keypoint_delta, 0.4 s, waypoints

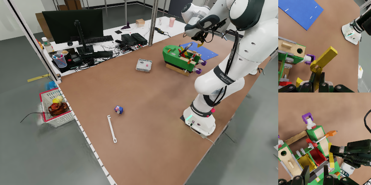R 651 339 1064, -43 87 -25, -75 -50 -43, 28. L 568 419 1013, 72 66 23, 68 -60 -42, 10. Camera 752, 5 74 67, 100 -7 0

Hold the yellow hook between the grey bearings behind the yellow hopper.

R500500500503502501496498498 L523506509494506503508493496
